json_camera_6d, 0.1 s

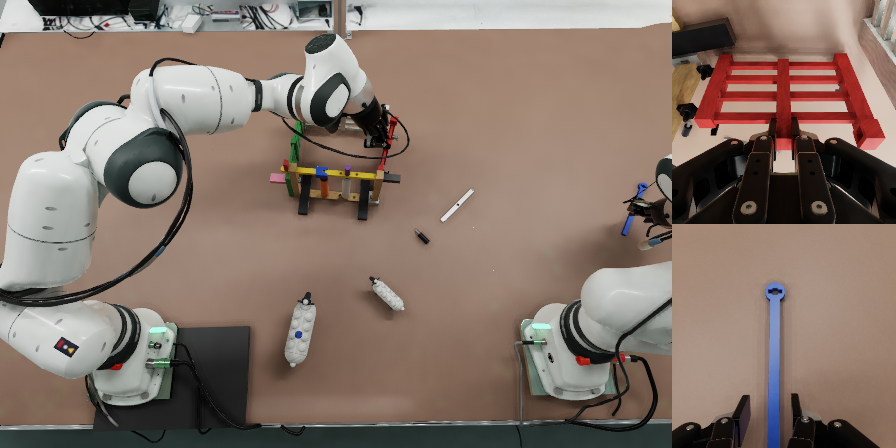R 819 -22 1076, 18 4 98, 86 49 -18, 38. L 135 -217 1073, 48 41 78, 27 -91 32, 15. Camera 1055, 0 -34 -94
{"right": {"position": [0.819, -0.022, 1.076], "rotation": [0.485, -0.873, -0.051, 0.855, 0.486, -0.181], "gripper": 0.038}, "left": {"position": [0.135, -0.217, 1.073], "rotation": [-0.838, -0.055, 0.542, 0.267, -0.909, 0.320], "gripper": 0.015}}

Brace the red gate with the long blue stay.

{"right": {"position": [0.819, -0.022, 1.076], "rotation": [0.485, -0.873, -0.051, 0.855, 0.486, -0.181], "gripper": 0.038}, "left": {"position": [0.122, -0.217, 1.074], "rotation": [-0.860, 0.038, 0.508, 0.154, -0.931, 0.330], "gripper": 0.000}}
